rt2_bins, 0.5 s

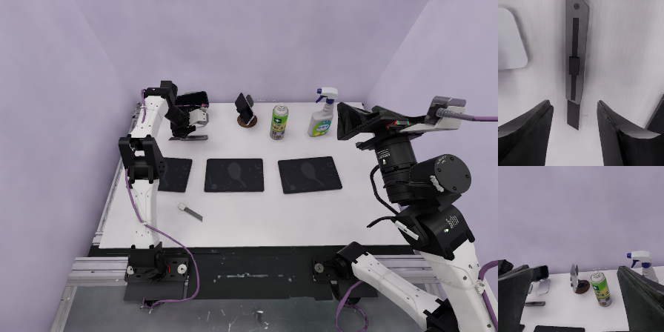R 237 -227 504, 95 13 27, 21 -93 -30, 87. L 539 274 65, 20 -34 -92, -98 -10 -18, 43. Camera -112 9 857, 52 -1 -86, -1 -100 0

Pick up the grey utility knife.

0 128 128 128 128 128 128 0 128 128 128 128 127 128 130
